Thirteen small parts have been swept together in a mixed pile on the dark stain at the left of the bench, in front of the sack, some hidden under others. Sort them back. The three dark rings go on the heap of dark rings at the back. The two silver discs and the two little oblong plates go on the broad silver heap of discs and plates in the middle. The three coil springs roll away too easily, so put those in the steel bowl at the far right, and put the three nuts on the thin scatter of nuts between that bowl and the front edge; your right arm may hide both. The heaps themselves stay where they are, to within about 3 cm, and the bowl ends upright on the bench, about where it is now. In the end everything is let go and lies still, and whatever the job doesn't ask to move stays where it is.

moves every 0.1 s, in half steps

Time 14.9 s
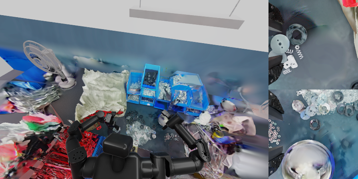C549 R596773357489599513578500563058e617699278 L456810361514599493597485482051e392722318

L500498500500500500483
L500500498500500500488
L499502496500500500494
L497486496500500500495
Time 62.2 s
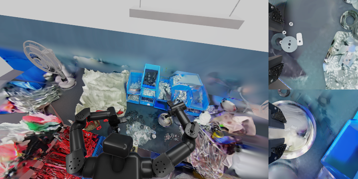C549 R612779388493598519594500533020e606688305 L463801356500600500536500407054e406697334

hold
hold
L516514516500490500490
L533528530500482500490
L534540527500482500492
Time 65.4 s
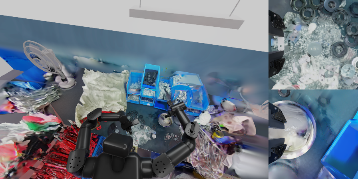C549 R612779388493598519594500533020e606687305 L505798353514598515544507410032e427702338

L621502460510506486500e559556489
L619506458510506484500
L583524472506502489500
L552542480503502493500
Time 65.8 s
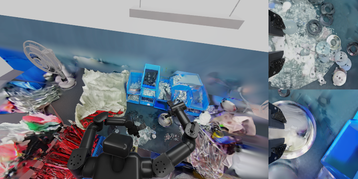C549 R612779388493598519594500533020e606687305 L525801348523595520542509410032e437711335

L519548491
L507544491
L501526496498500502514e506528489
L501510496498500502513e502524490
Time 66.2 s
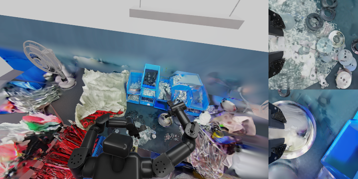C549 R612779388493598519594500533020e606687305 L526807347523595520541509409037e439715333

L505502495498498498511
L504500497500500498505
hold
hold
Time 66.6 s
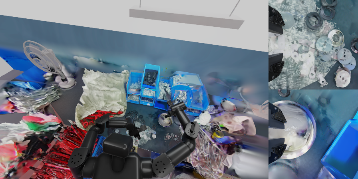C549 R612779388493598519594500533020e606687305 L526807346523595520542509409045e439716333

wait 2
L496480501498500502500
L492456499497500505500
L457446510493502509500
L421448516492506511500
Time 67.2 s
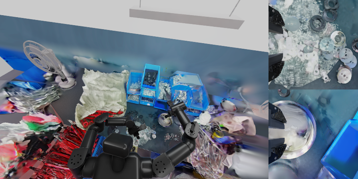C549 R612779388493598519594500533020e606687305 L520800346519597515540506408045e436712335

L385468529492504513509
L377484526492504511509e420486504
L368494524492502511507e417488498
L373496519492502511500
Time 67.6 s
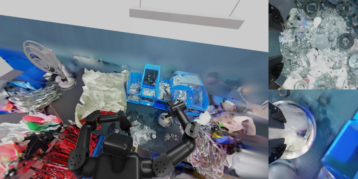C549 R612779388493598519594500533020e606687305 L495797350511599508537503407053e421708336

L372494521492504513500
L370494523492504513500
L378498524494502511500
L386502523496502511500e442458490
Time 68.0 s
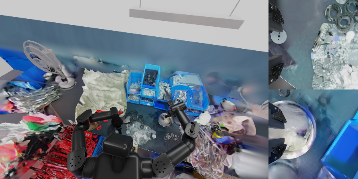C549 R612779388493598519594500533020e606687305 L470797353503600501534500406053e408704334

L425516513497502507500e465462495
L453528513501502506500
L482522501
L492508499
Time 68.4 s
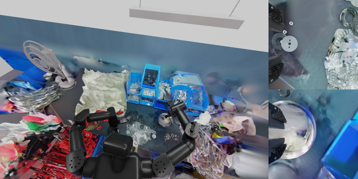C549 R612779388493598519594500533020e606687305 L462801355500600500533500406053e404700333

hold
hold
L502522502
L507540503
L508548497
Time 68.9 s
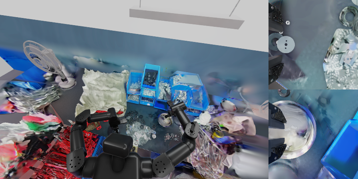C549 R612779388493598519594500533020e606687305 L463805356500600501533501406053e405702333

L506544497e517506506
L502532498e513496506
L496518501
L496506503500500500496
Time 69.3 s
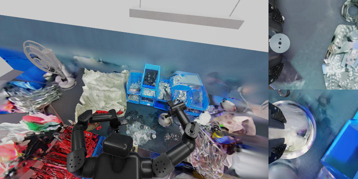C549 R612779388493598519594500533020e606687305 L464811356500600500533500406053e408703334

L498500500
L498498500500500500484
L498496500500500502485
L498498498498500502488e505486505
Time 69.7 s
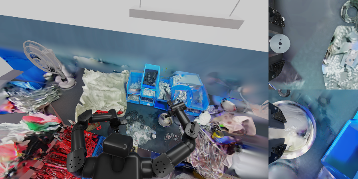C549 R612779388493598519594500533020e606687305 L464810356500600500533500406042e407702334

L498500498498500500494e505486505
L498484498500500500495
L498468498500500500495
L499450504500500500495
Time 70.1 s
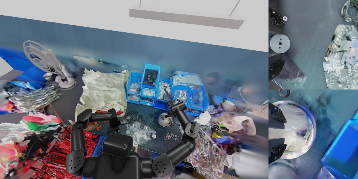C549 R612779388493598519594500533020e606687305 L464807355500600499533499406042e407699334

L499442508502500500505
L501462506
L501486504
hold
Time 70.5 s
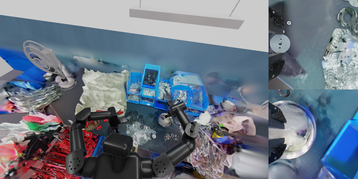C549 R612779388493598519594500533020e606687305 L464801356501600500533500406042e407696335

hold
L522498501502498498500
L546496499505496493500
L594496496508492487500
L623496496512488482500
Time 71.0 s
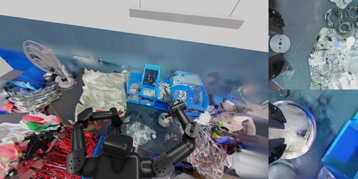C549 R612779388493598519594500533020e606687305 L476800356506600506538503408042e411698336

L644496493511486480500
L647496494511484480500
L650496492513486478500
L650496492513486478500e566558492
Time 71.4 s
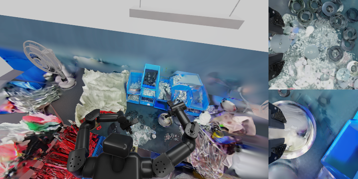C549 R612779388493598519594500533020e606687305 L506799356519597517549506413042e423705337

L644498491511486478500e569564488
L644500489511486478500
L606522492508490485500
L572542491504494489500
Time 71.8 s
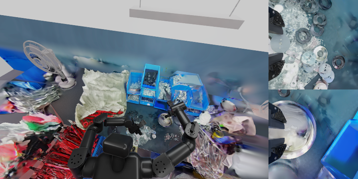C549 R612779388493598519594500533020e606687305 L531801356530592527556505418042e436715334

L530550498
L511548492
L502528498500500500514e506526487
L500512498500500500514e502520490
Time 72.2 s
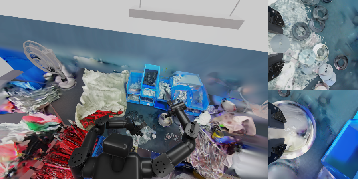C549 R612779388493598519594500533020e606687305 L533808355531591527557506418047e439720331

L502500498498500500512
L498500500498500500506
hold
hold
